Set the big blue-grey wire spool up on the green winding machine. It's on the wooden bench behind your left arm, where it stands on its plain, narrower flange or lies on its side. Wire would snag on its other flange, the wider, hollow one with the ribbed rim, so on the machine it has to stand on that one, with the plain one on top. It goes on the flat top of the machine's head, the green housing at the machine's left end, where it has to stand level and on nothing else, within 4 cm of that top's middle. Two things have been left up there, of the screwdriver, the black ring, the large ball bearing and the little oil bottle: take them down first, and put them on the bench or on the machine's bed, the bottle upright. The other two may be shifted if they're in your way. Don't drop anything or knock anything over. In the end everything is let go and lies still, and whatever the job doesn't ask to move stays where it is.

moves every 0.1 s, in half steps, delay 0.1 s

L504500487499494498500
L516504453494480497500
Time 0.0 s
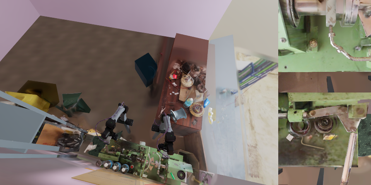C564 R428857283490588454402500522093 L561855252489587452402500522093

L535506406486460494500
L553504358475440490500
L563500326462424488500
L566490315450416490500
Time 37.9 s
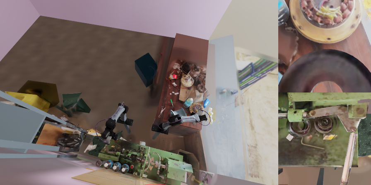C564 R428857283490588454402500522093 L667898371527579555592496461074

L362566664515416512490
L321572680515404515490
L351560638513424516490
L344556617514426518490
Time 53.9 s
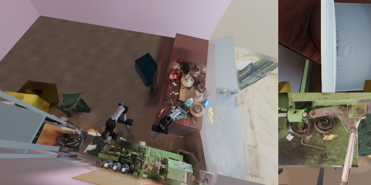C564 R428857283490588454402500522093 L612914365501599510593495536055

hold
hold
hold
L497502499501498502460
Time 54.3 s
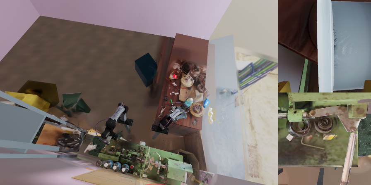C564 R428857283490588454402500522093 L612914365502599510593495535055

L497502499501498502460
L498500501501498502465
L500500500501498502484
L500500500501500502491
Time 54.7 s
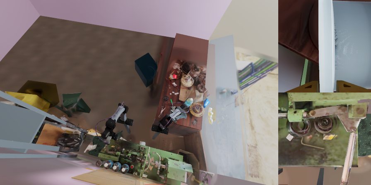C564 R428857283490588454402500522093 L612914365502599510593495535010

L501500502501500502491
L499500503501498502491
L499482503
L499466503
L502428499
L505392497
L519376476503506489491
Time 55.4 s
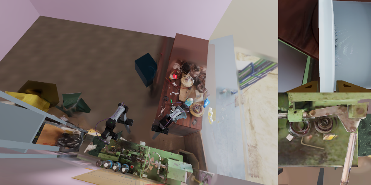C564 R428857283490588454402500522093 L611909365500600508593498536010

L527380452502512479491
L527404425499518471491
L525418413495520464491
L528432420494518463491
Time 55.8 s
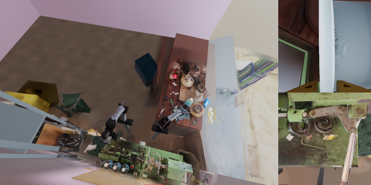C564 R428857283490588454402500522093 L615896357508599509595490528010

L535438419492518459491
L537444415490520458491
L535454424490518463491
L536452421489520461491
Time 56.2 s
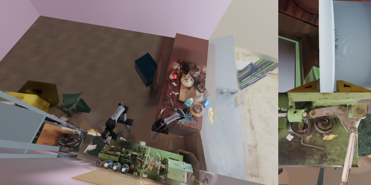C564 R428857283490588454402500522093 L618890346523597505595477519010

L539450419489522456491
L538452429490520458491
L543444426487522453491
L551436424487524448491
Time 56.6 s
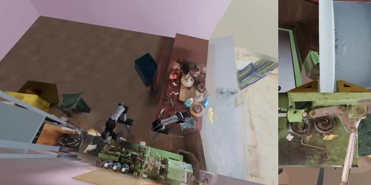C564 R428857283490588454402500522093 L619887335532595497594469511010

L551440433488522450491
L550432427486526447491
L550428422482526444491
L548432432484524447491
